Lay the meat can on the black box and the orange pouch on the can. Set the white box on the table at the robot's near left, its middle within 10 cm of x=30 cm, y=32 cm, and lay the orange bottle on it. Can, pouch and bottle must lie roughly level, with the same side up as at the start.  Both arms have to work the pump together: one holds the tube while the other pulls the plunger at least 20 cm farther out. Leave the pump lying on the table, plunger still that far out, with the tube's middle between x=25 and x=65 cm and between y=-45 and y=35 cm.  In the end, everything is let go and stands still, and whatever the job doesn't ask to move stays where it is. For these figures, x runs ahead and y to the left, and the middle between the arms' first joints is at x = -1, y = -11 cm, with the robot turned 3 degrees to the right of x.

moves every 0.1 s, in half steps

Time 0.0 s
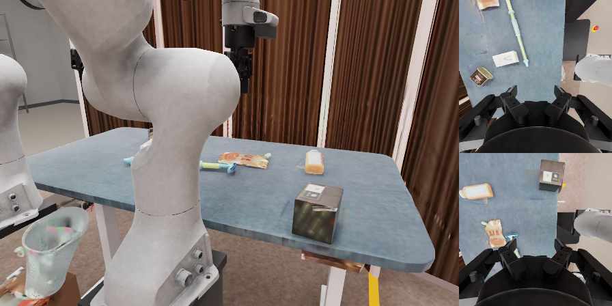C519 R507524429497600499460498408085e460435324 L392521483498600501459500409085e346435374

R514506530500488500500 L500510518493486502500
R527512562500476500500 L502518535488472505500
R548526608500460500490 L504534564476450506500
R564540642497448500490 L509548589468436507500
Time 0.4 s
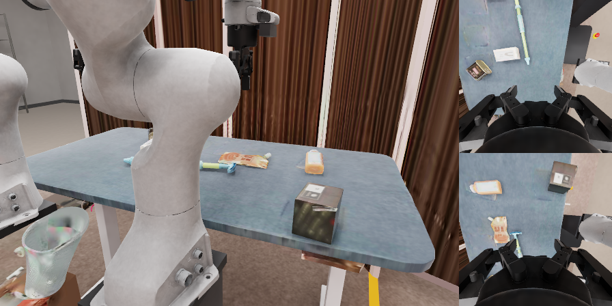C519 R510523437499600503471503404080e463433329 L391522487497600498473497404085e349433379

R577558666492440501484 L515560604459426505494
R584572677490436499494 L521566612456422502494
R588582681488436498488 L524570611454422498492
R588586678490436497494 L524568611455420494500
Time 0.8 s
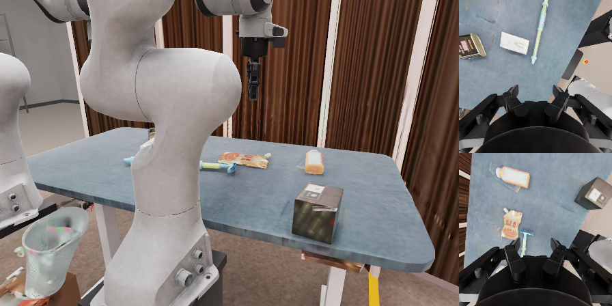C519 R520530460498600503502503400066e475428355 L392531501501598480511480403078e359428404

R585588676491436495487 L522566607456420490500
R583586672493434496493 L521562606459420487500
R579586668495436496488 L519562605460420482500
R574588664497436497494 L519562605463422479500
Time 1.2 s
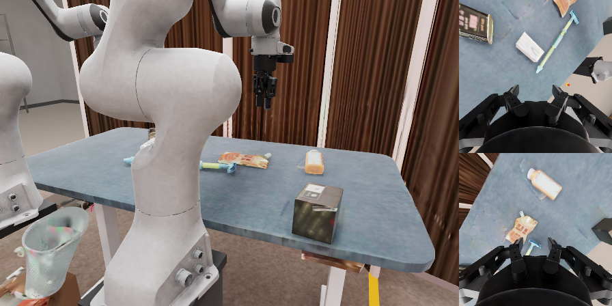C519 R531541483500600501534501406053e485433381 L394540516520592466546461420076e364431428

R563580639497448500492 L518562604465422476494
R551570616499458502500 L519564602468422476494
R534548578499474502500 L519566602471422473492
R518528547499484504500 L519566602472422471500
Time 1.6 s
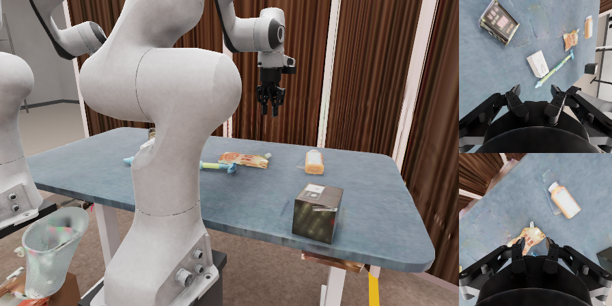C519 R538551499502600500552499415048e491442397 L396549529545583467566444450069e364438444

R506512524499492504500 L518568604477422468500
R501504511499496504500 L515572604482422469500
R498502506499496504500 L513574602486422467500
R497506503498496506500 L513574600487422466500
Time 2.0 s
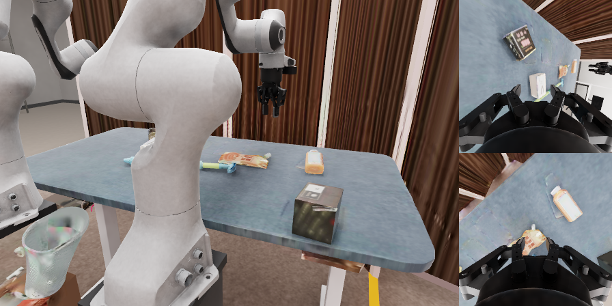C519 R539551501502600501554500416048e492443399 L397558544569571484568429482068e362445455

R497506500498498506500 L513574600493422465494
R497508500498498506500 L514576598495422465494
R496508502498498506500 L516584587499428467493
R496508502498498506500 L518592575502434470500
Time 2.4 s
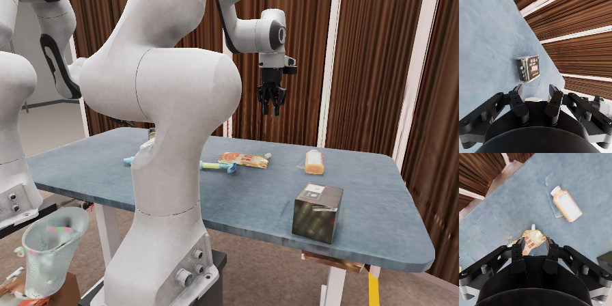C519 R540551501502600501554500416048e492443399 L399567557581558510558419506062e361450462

R494508500498498506500 L519596549501456480500
R494508500498498506500 L520596530501476490500
R494508500498498506500 L514566517500490494500
R494508500498498506500 L507536519503494497500
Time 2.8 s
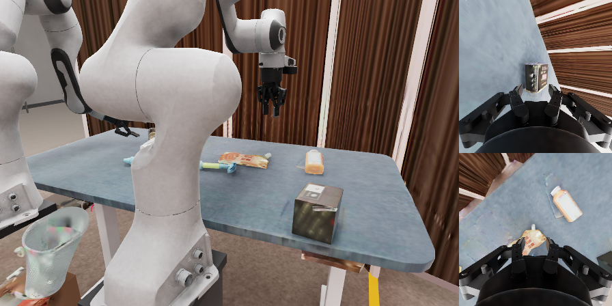C519 R540551500502600501554500416048e492443399 L402581561582553523550415516060e361458469

R496508502498498506500 L503514521503494497500
R497506503 L502504520504494498500
R499506504 L503504515504496498500
R500506506 L503506513
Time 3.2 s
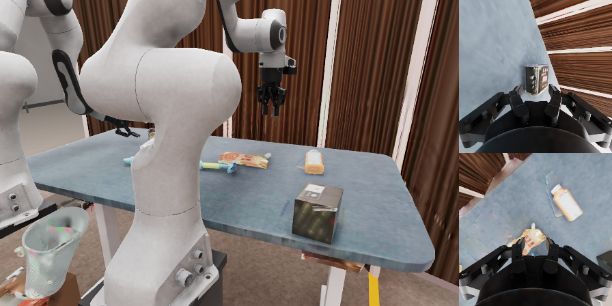C519 R539551500501600500554500416048e492443399 L401581563582552524550415516060e361459469

R499508504 L502508510
R499508504 L502508510
R499508504 L504508508
R499508504 L504508508
R499508504 L504508508
R500506506 L504508508
R502506504 L504508508
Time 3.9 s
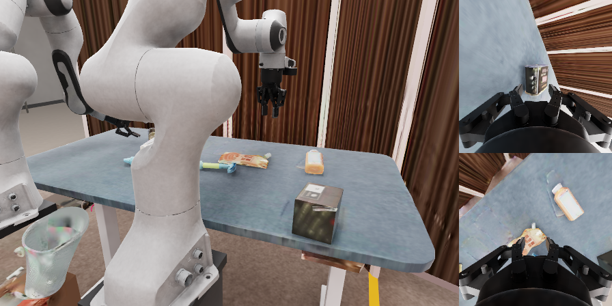C519 R539551500500600500554500416048e493444400 L402581563582552524550415516060e361459469

R502502504 L504508508
L500508506
L500508506
L499504504
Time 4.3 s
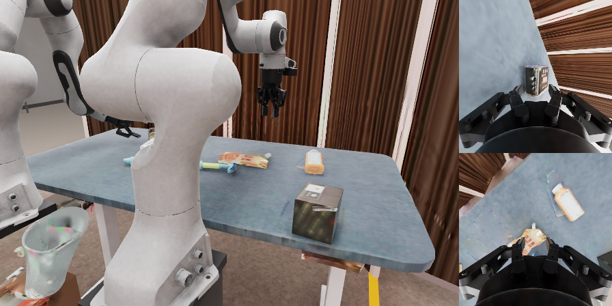C519 R539552501500600500554500416048e493444400 L402581563582552525549414516060e360459470

L500504506
L500502506
L500502506
L505506507
L512508507
L514510509
L516512508
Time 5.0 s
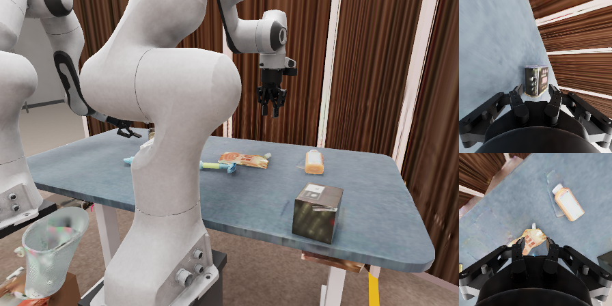C519 R539551501499600500554500416048e493444400 L403582563582551526549414516060e360459470

L516512508
L515512510
L515512510
L518512510
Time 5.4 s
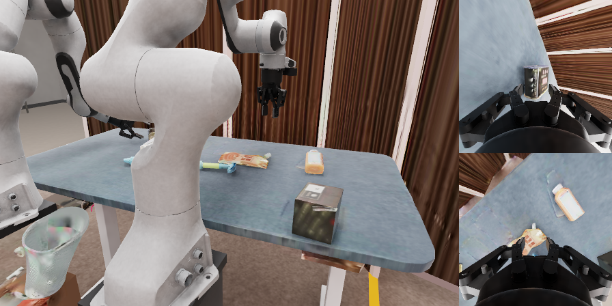C519 R539551501499600500554500416048e493444400 L405583564582551526548414516060e361460471

L516512508
L518514510
L518516510
L516516508
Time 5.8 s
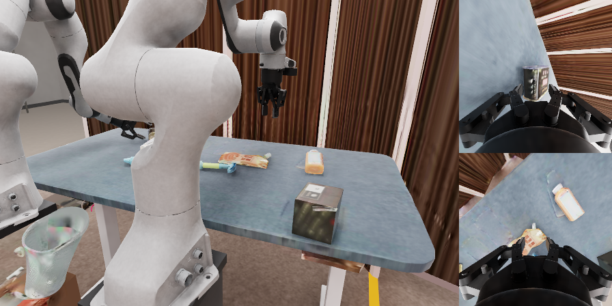C519 R539551501499600500554500416048e493444400 L407584565582551526548414516060e361462472

L516518508
L516518508
L515514507
L516516508
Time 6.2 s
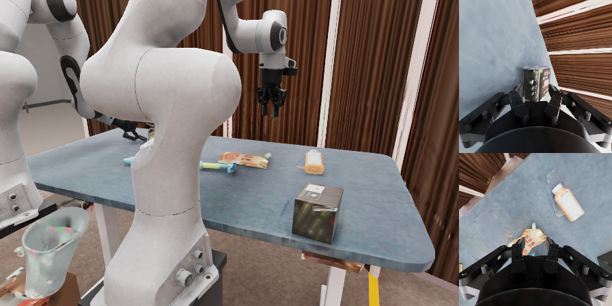C519 R539551501499600500554500416048e493444400 L408585565582551526548414516060e362463473

L516516508
L515514507
L515516507
L516516508
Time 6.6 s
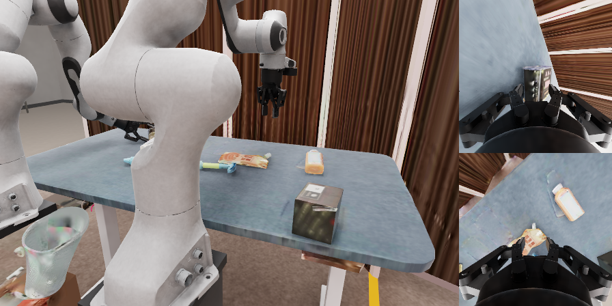C519 R539551501499600500554500416048e493444400 L410587566582551526548414516060e362464473

L514514509
L514516509
L516518508
L500500500500500500500
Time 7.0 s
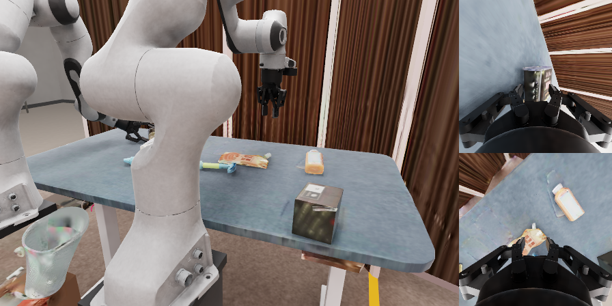C519 R539551501499600500554500416048e493444400 L411587566582551526548414516060e363465474

L500500500
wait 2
L506500502
L513500503
L515500504
L520500507
L525500508
L525500508
L522504508
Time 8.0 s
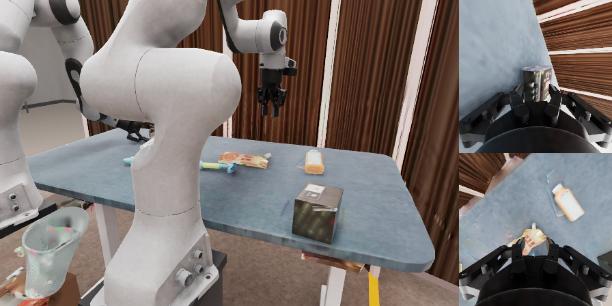C519 R539551501499600500554500416048e493444400 L412587566582550526548414516060e363465474

L515506507
L513506506500500500495
L513508506500500500495
L513508506500500500460
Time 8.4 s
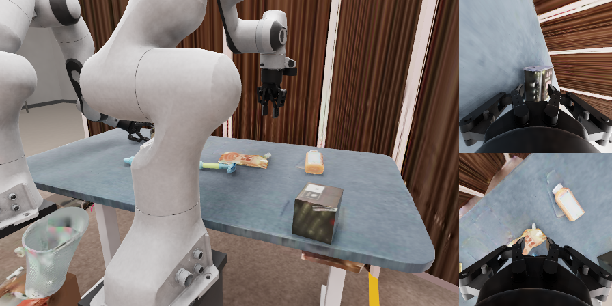C519 R539551501499600500554500416048e493444400 L413588566582550526548414516055e364465474

L512504507500500500460
L512504507500500500460
L510504506500500500460
L510504506500500500460
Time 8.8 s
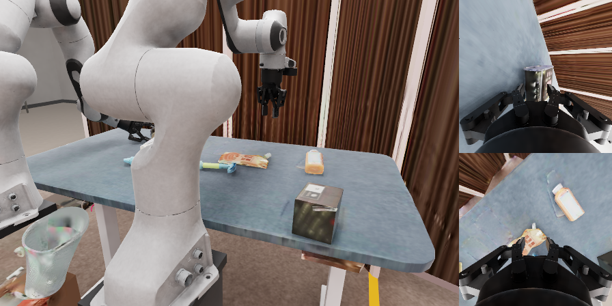C519 R539551501499600500554500416048e493444400 L413588567582550526548414516052e364465474

L510504506500500500460
L510504506
L510504506
L509504505
L507504504
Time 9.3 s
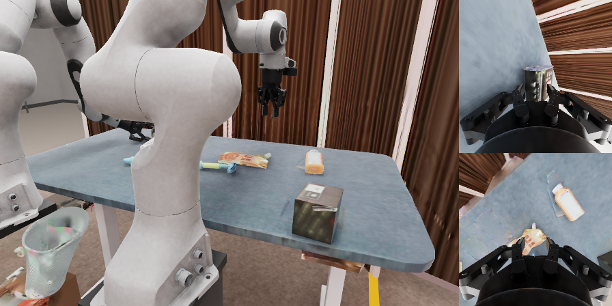C519 R539551501499600500554500416048e493444400 L414588567583550526547413516052e364466475

L504504501
L501504498
L497504497
L497504497
L497504497
L497504497
L497504497
L497504497
L497470497
L497436497
L521402468499506502490
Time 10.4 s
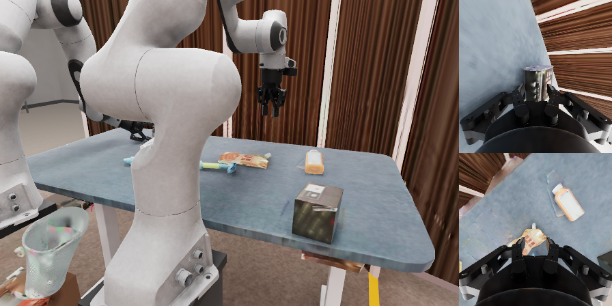C519 R539551501499600500554500416048e493444400 L415587568583550526547413515052e365465474

L544370438499514502490
L573362394499524502490
L588366357497530500490
L597382331497534500490
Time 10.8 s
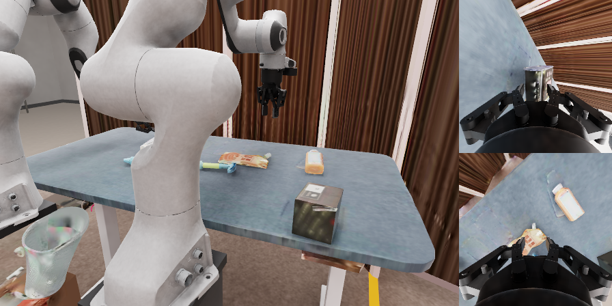C519 R539551501499600500554500416048e493444400 L427575559584550519549413510052e368457467

L596396320497536500490
L592408319497536500490
L591416320497536500490
L588424323497536500490
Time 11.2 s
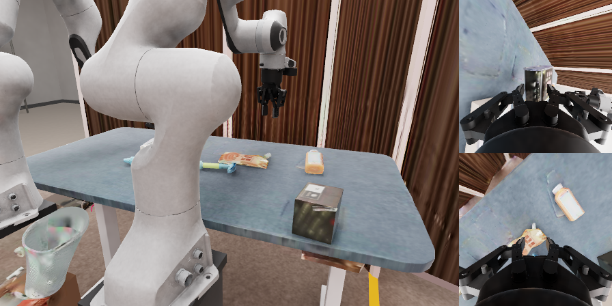C519 R539551501499600500554500416048e493444400 L444566537586550504550413503052e372447457

L590432325499538502490
L588440326500538500490
L588446326500538500490
L586452329500536500490
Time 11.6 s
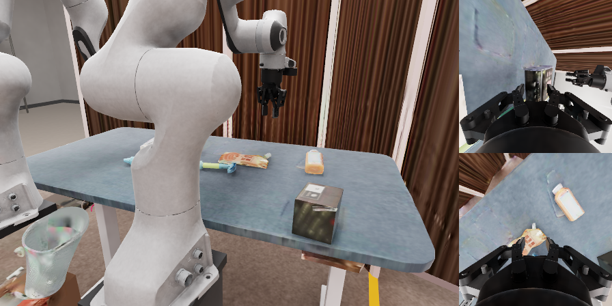C519 R539551501499600500554500416048e493444400 L462563515586549489549413496052e377443450

L584454331502536501490
L582456334503536503490
L582456337504536501490
L582458339504534501490
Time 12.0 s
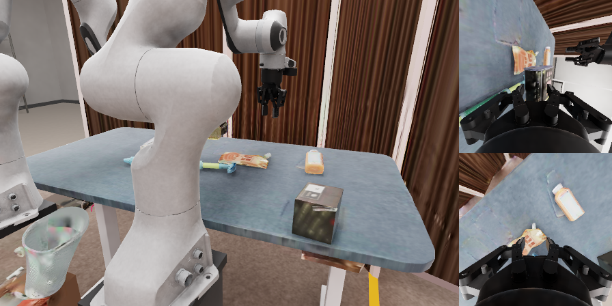C519 R539551501499600500554500416048e493444400 L479561491583549473547413488052e382441444

L583458342504534501490
L582460347504534501490
L583460351503532503490
L586460353503532503490
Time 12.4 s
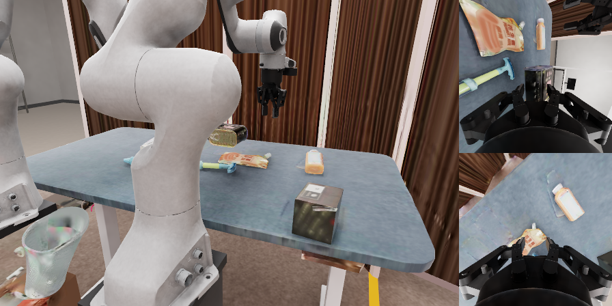C519 R539551501499600500554500416048e493444400 L494559468577549459544413479052e387441440

L593460358503532503490
L597462362503532500490
L599468364503534500490
L601476368502534501490
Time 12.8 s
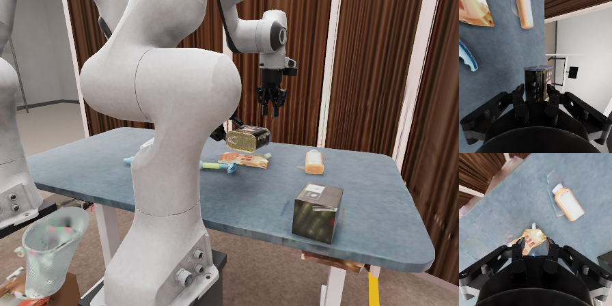C519 R539551501499600500554500416048e493444400 L510555445570549448540413472052e393442436

L605484369502534501490
L608488371500534500490
L611490371500534500490
L612490372500534500490
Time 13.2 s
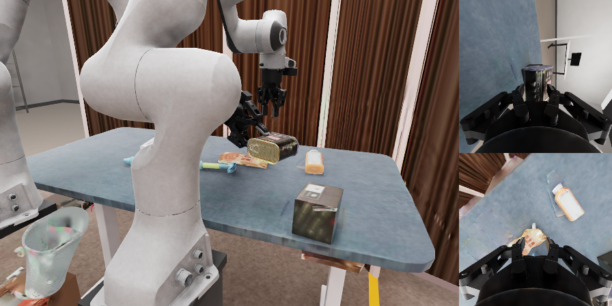C519 R539551501499600500554500416048e493444400 L523554426561549438536413466052e401446436

L615490372501534498490
L615490375501534498490
L616488378501532498490
L597498406500526497490
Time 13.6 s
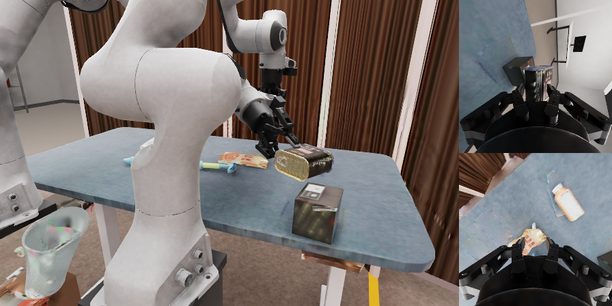C519 R539551501499600500554500416048e493444400 L539556404549550429530413460052e414455434

L578508432500520497490
L547520472501512498490
L527524499501506498490
L513516513
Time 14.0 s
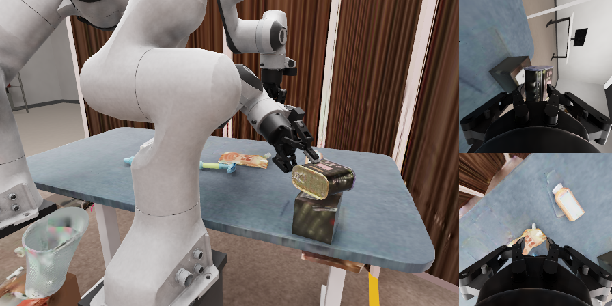C519 R539551501499600500554500416048e493444400 L548562394545549425528413460052e423465433

L506506515
L504490511504506495490
L504478508504506495490
L502476507504506495490
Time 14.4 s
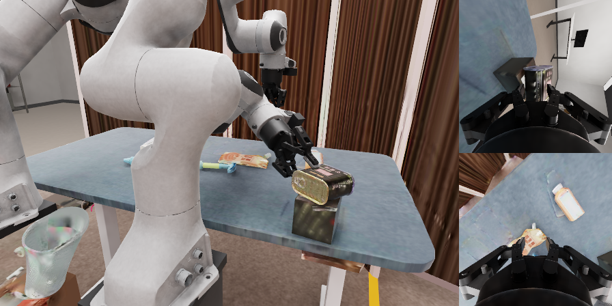C519 R539551501499600500554500416048e493444400 L548565395545549425529413460052e424467434

L502476507504506495490
L502476507504506495490
L502476507504506495490
L502476507504506495490
L502478504503504497490
L499480502
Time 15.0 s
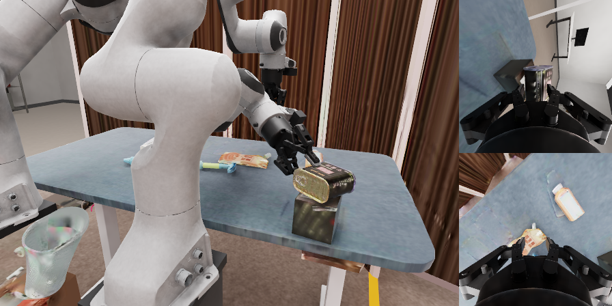C519 R539551501499600500554500416048e493444400 L549564396545550426527413458052e424467434

L496484499
L493486496
L493488496
L493488496
L493488496
L493488496
L493488496
L493488496
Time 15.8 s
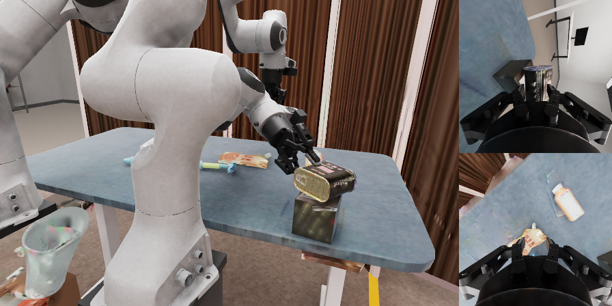C519 R539551501499600500554500416048e493444400 L549563396544550425526413458052e424467434

L493488499
L493492502
L493494502
L493496502
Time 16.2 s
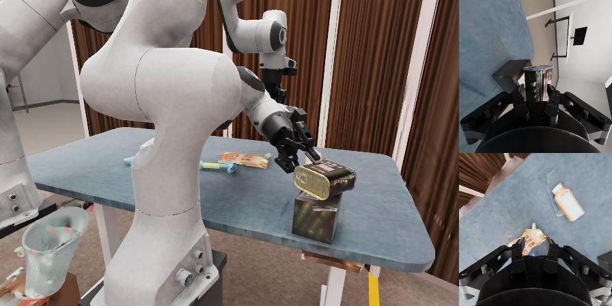C519 R539551501499600500554500416048e493444400 L549562396544549425525413458052e423467435

L493498499
L494498498
L494498498
L493498499
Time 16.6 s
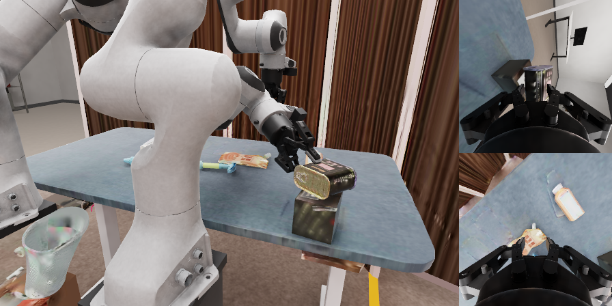C519 R539551501499600500554500416048e493444400 L549562396544549425526413459052e423467435

L493500499
L493502499
L493502499
L493502499
L493510499
L493518499
L494522500
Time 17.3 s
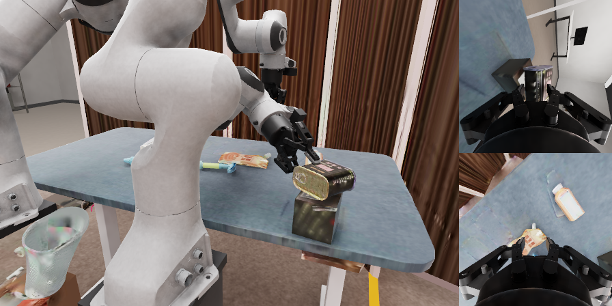C519 R539551501499600500554500416048e493444400 L548563395544549425526413459052e423467434

L497522500
L500518503
L503516505
L506512505503500497514
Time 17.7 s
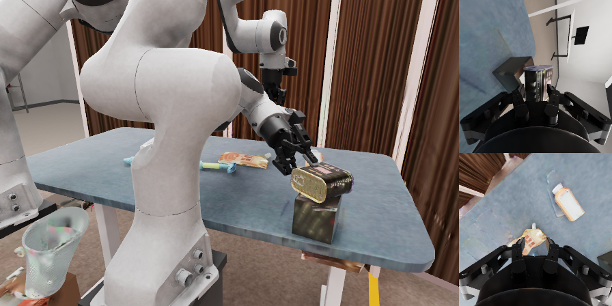C519 R539551501499600500554500416048e493444400 L547564395543549424527413459052e423467434

L507508504503500497512
L507506504503500497520
L506502505503500497515
L490494534501500498508
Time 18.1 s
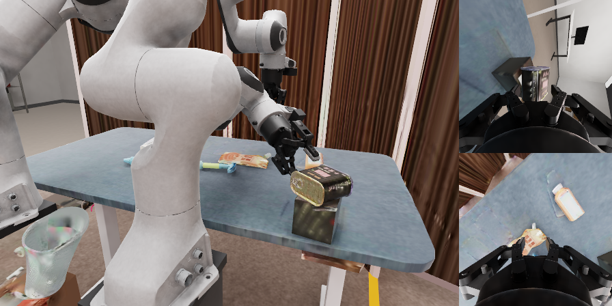C519 R539551501499600500554500416048e493444400 L548563395543549424527413458071e423466434

L472486558
L436486595507494504500
L404490621516488508500
L372498630524482515500
